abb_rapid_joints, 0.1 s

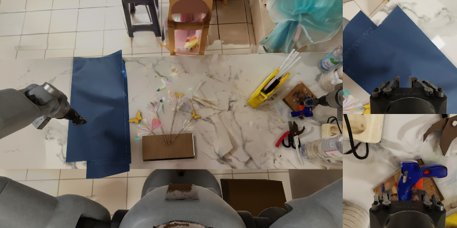R joints 35 31 -132 61 -75 25 21, 461 -623 23, 22 2 -98, -8 100 0, 59. L joints 102 47 -13 -108 88 -24 -20, 350 434 143, 0 -1 -100, 65 76 -1, 23. Camera 141 4 1055, 25 4 -97, 1 -100 -4
T_ROB_R: MoveAbsJ [34.8,31.3,-131.6,61.3,-74.5,25.3,21.3], vmax, fine, tool0;
T_ROB_R: g_MoveTo 59.3;
T_ROB_L: MoveAbsJ [101.7,47.2,-13.0,-108.2,87.8,-24.0,-19.9], vmax, fine, tool0;
T_ROB_L: g_MoveTo 23.4;

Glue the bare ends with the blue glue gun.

T_ROB_R: MoveAbsJ [35.7,31.1,-131.9,61.9,-74.8,25.7,21.3], vmax, fine, tool0;
T_ROB_R: g_MoveTo 59.9;
T_ROB_L: g_MoveTo 23.9;
